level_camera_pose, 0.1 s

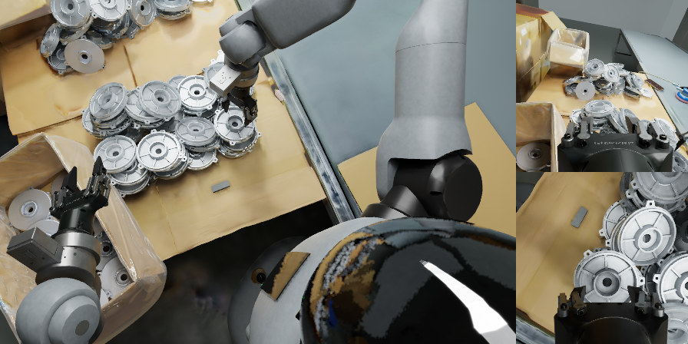R -59 892 439, -12 99 -9, -78 -4 62, 66. L -324 645 220, -21 44 87, 92 -21 33, 51. Camera 1026, 0 95 31, 100 0 0
R485723360488599491422496562066 L419661305479544587592479533051

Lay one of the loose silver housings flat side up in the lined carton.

R484726360488599489422497562057
